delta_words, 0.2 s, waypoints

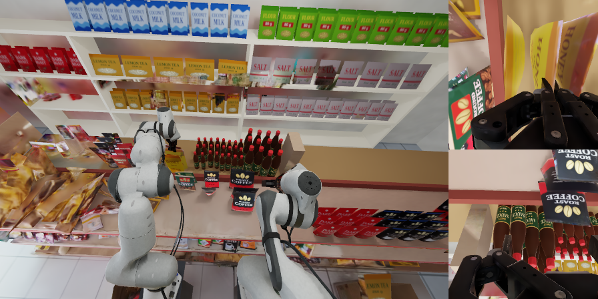R 265 737 425, 2 87 49, -100 1 3, 88. L -313 940 793, 0 100 -1, 9 1 100, 3. Camera 1155, 2 76 65, 100 -3 0

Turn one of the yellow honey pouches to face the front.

L down 7 tipaway 0 close 2
